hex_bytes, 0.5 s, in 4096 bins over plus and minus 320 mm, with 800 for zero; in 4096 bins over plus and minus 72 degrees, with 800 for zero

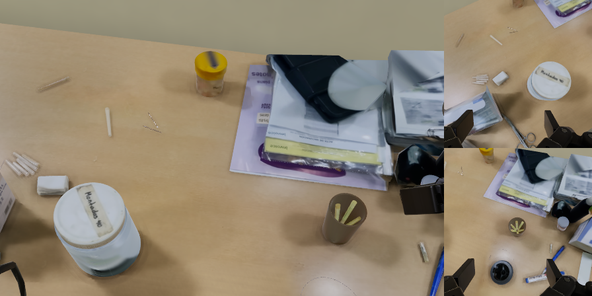R 285 508 320, -8 88 46, 97 -3 24, 88. L -291 550 382, 27 89 36, 80 0 -60, 88. Camera 857, 5 81 59, 100 -6 0

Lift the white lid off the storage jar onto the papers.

8C65439DE92C7ED5B500080F8A0A1F6417F1B9200E
